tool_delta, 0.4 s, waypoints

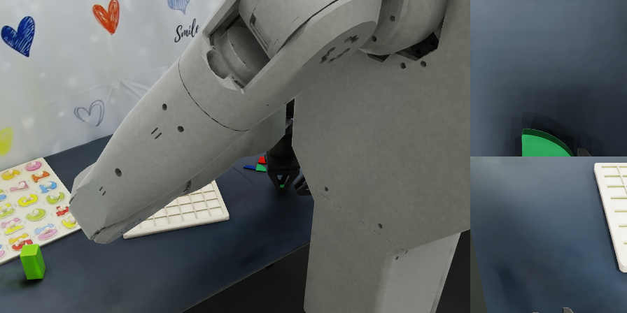R 125 660 823, -91 33 -25, -26 1 97, 10. L 99 760 956, 1 100 0, 1 0 -100, 23. Camera 779, 0 58 81, 100 0 0

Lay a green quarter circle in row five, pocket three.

R500500500500499501500 L450504468500500533498
